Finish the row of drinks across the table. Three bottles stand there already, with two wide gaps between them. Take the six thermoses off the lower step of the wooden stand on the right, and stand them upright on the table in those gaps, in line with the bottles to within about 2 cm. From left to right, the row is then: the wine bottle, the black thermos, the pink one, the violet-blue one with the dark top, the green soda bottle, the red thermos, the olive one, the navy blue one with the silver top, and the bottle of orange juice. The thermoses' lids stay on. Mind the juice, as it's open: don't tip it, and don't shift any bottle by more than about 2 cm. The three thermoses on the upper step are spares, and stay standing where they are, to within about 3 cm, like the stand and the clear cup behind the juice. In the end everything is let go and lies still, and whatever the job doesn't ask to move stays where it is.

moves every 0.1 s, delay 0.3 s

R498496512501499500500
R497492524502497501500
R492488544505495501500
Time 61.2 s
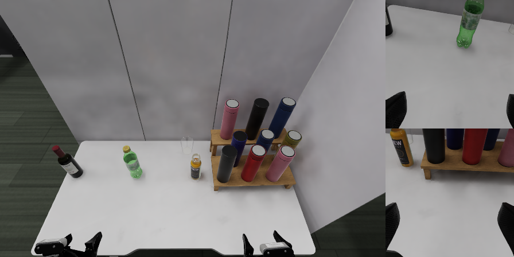C548 R556683293491545589600501510097 L410685294507556583599484503098

R488485559508494501500
R482489569510493501500
R476493573511493501500
R468501570512492502500
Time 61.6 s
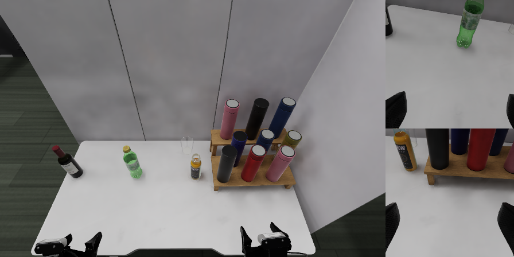C548 R554681302487545589599503513097 L410685294507556583599484503098

R464508567513492502500
R467518559512497504500
R471524552511501506500
R486529541510508504500
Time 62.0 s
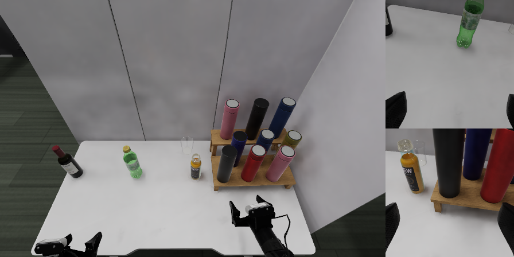C548 R545683328477536590597503524097 L410685294507556583599484503098

R500531533510513501500
R510527522508514497500
R514517514508513495500
R510507507506508496500
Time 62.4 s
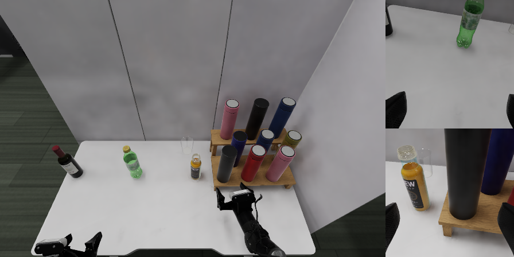C548 R538695343480530593598505520097 L410685294507556583599484503098

R506501503504504497500
R502499501502501498500
hold
hold
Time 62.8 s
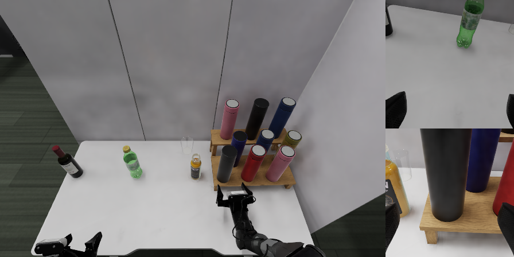C548 R542700346491525597600501508097 L410685294507556583599484503098

hold
hold
hold
hold
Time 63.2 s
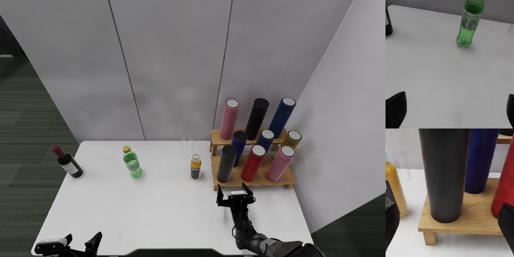C548 R542700346492524597600501509097 L410685294507556583599484503098

hold
R499498510
R497496520
R493493536501499500500
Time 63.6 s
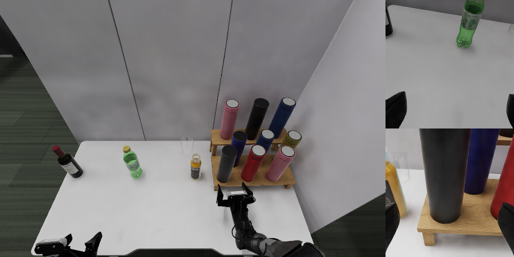C548 R542700346492524597600500509097 L410685294507556583599484503098

R491492547
R491494550501498500487
R492497550500499500487
R494499540500499500493
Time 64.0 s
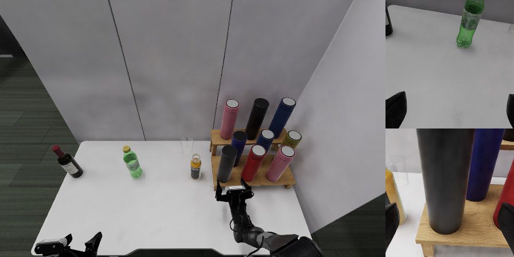C548 R540698355492523597600499509097 L410685294507556583599484503098

R496499531
R498499519499499501467 L501491511503501500500
R499499511499500501467 L502483523505502499500
R500499506499500501482 L505469543510503499500
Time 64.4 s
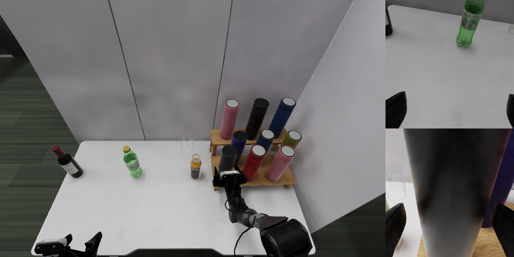C548 R538698369491522597600498510085 L410685294507556583599484503098

R499499505499499501489 L508459558515504499500
R500499505499500501489 L511453569518505498500
R500499505499500501489 L515452573520506497500
R499486504 L520456576521506497500
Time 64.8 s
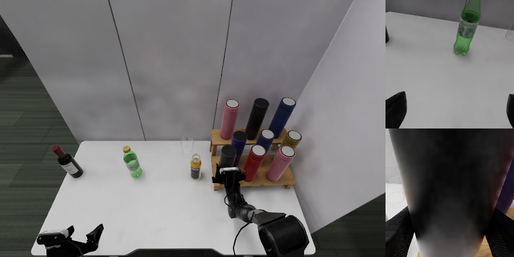C548 R538698371491523597600498510063 L411679305509551586599484500098

R500473503 L523459577522506496500
R495470499500497501490 L528466573522507499500
R490467497503494501490 L531471568522508502500
R476468490506488501490 L542480554521515506500
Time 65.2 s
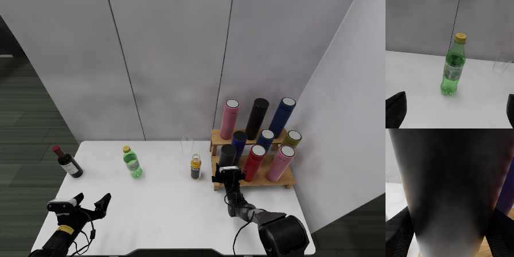C548 R537698371490526596599499510063 L417667329517533593598482489098

R464471484507481502490 L553486542520521509500
R451476475506474502490 L566496524515528508500
R440481468505469502490 L573503512512532508500
R435484464505467502490 L572511498507534506500
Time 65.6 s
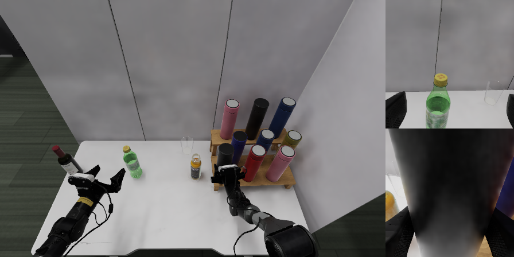C548 R532694368481528594598499521063 L429663349528516595596491474098

R434484462505466503490 L571516489504534505500
R434490461505466504490 L566522478500535504500
R434494461505466505490 L561525472497534503500
R435498462505467506490 L553527466494532502500
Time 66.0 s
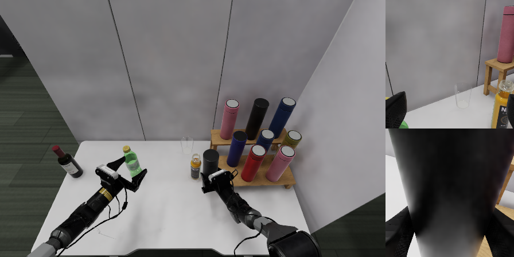C548 R513695358450530581585499553063 L451668350558513581581504441098

R438500464504468506490 L547527464493531502500
R449492472504474506490 L535522468493525502500
R460484480505480507490 L526516474494519501500
R475480490505488506490 L515508484496511500500
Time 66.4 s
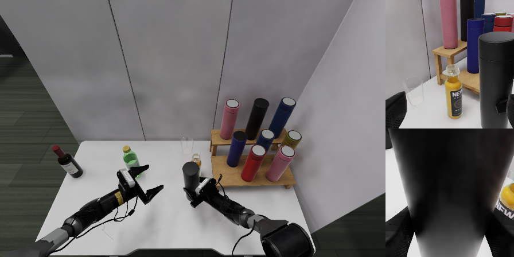C548 R492701345424530557560500580063 L468678340581520555555504417098

R486479497504494506490 L509502492498506499500
R493480501503497506490 L506499496499503498500
R494480502503499506490 L505498498499502498500
R495480502504499506490 L504498498
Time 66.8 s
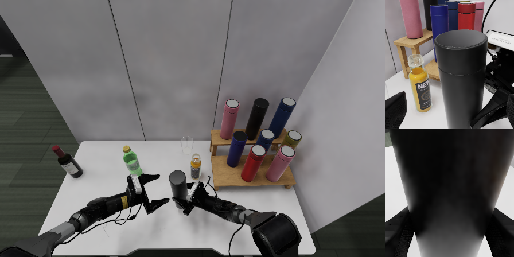C548 R483702340415529544546500589063 L473683334588524541542501409098

R495480502504499506490 L504498499
R496483502503499505490 L503498499
R498487502502500504490 L502498499
R499492501
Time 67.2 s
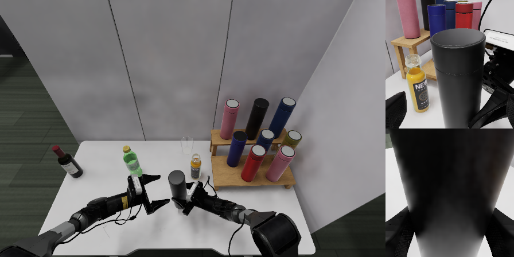C548 R482700340414527543545500590063 L474682334588524540541500409098

R500496500
R500498501
hold
hold
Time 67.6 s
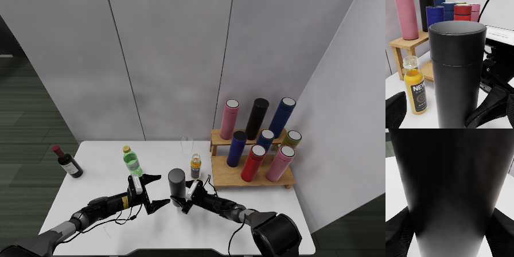C548 R482697341413523543544500590063 L474682334589523540541499409098

hold
L509500504
L518501508499501499500
L527502514499500499487
L531502520499498500487
L526502519500497501492
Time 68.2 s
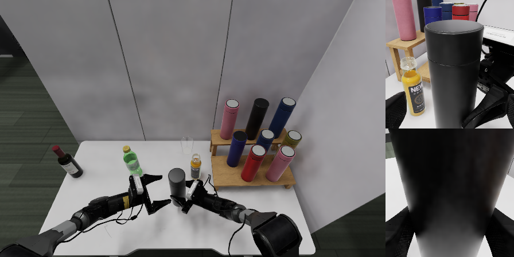C548 R482697341413523543545500590063 L477682333590523537538499408098

L520502516500497501500
L510503511500497501467
L504502507500497501468
L501502505500498501482
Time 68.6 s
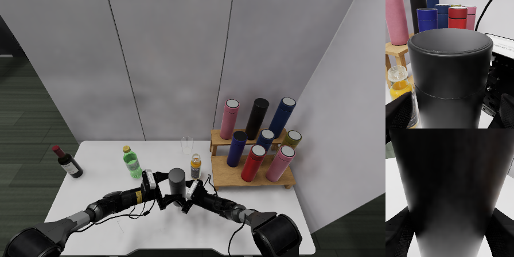C548 R482697341413523543545500590063 L487682337591522536538497407084

L502502501500499501488
R500503500500500499535 L502499501500499501488
R500505500500500499535 L502496501500499501488
R501510499500500499523 L501491502
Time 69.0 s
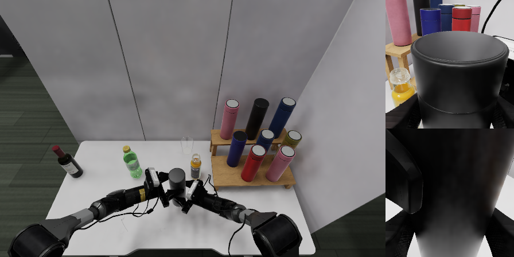C548 R482697341413523543545500590063 L488682339590523538539498408064

R502518498498500497500 L500483502
R514520492498500496500 L492483503502496497490
R526522486497500495500 L483484504503491497490
R540520486496504495500 L465488508504482497490
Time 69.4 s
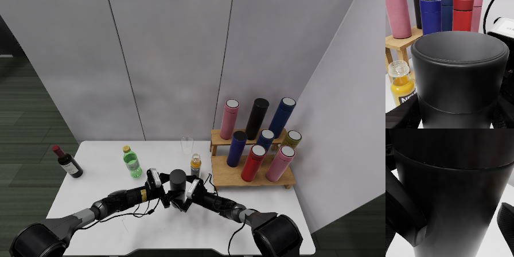C548 R481693342412518544545499589096 L488685339588527538540497408064

R549515489497509496500 L449493512504474498490
R556510496497516496500 L437496516504469498490
R560507502497522496500 L431497518503466498490
R567505507496527497500 L429497517504465498490
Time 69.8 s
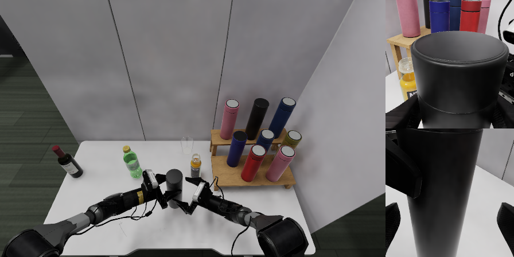C548 R488694339413518546547500588096 L483684340584527546549497413064

R572507510495530497500 L428496516504464498490
R575509510494531496500 L427496516505464498490
R575510510494532496500 L427497516505464499490
R575510509494532496500 L427496515505464499490
